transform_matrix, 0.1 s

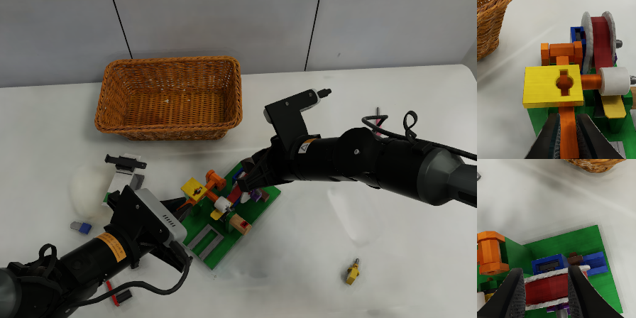R 319 -40 145, 46 52 -73, 55 -80 -22, 25. L 256 86 120, 62 -63 -46, -72 -70 -1, 10. Camera -1 15 684, 52 -4 -85, -9 -100 0
right matrix: 0.696 0.554 0.457 0.319 0.301 -0.802 0.515 -0.040 0.652 -0.221 -0.725 0.145; gripper: 0.025
left matrix: 0.316 -0.715 0.623 0.256 -0.335 -0.699 -0.632 0.086 0.888 -0.009 -0.461 0.120; gripper: 0.010

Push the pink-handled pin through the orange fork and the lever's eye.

right matrix: 0.770 0.488 0.412 0.336 0.271 -0.833 0.482 -0.063 0.579 -0.260 -0.773 0.141
left gripper: 0.000
